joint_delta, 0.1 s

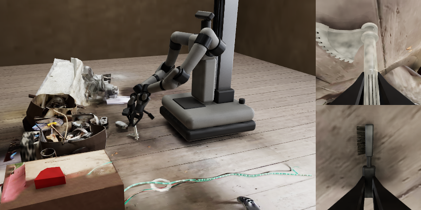R joints -5 34 -27 -91 -24 54 -50, 405 -257 15, 5 6 -100, 76 -65 0, 10. L joints -37 2 -75 -66 -95 -30 -72, 451 -29 89, 47 30 -83, 18 89 43, 16. Camera 919 1696 875, -32 -88 -34, -94 35 0

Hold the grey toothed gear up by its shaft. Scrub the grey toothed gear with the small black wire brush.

R500500500500500500500490 L482540505426546505467484
